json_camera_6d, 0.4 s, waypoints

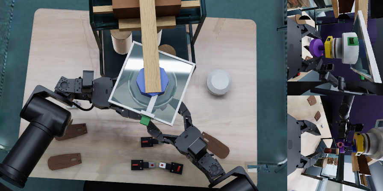R 37 38 1100, -66 -67 35, 74 -66 13, 79. L 33 -1 996, 100 3 8, -1 98 -20, 80. Camera 1206, 0 -20 -98
{"right": {"position": [0.037, 0.038, 1.100], "rotation": [-0.143, -0.345, -0.928, 0.738, -0.662, 0.132], "gripper": 0.079}, "left": {"position": [0.033, -0.001, 0.996], "rotation": [0.087, -0.199, -0.976, -0.010, 0.980, -0.201], "gripper": 0.080}}

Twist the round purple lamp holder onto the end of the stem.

{"right": {"position": [0.037, 0.039, 1.100], "rotation": [-0.141, -0.346, -0.928, 0.738, -0.661, 0.134], "gripper": 0.080}, "left": {"position": [0.033, -0.001, 0.996], "rotation": [0.093, -0.204, -0.975, -0.009, 0.979, -0.206], "gripper": 0.095}}
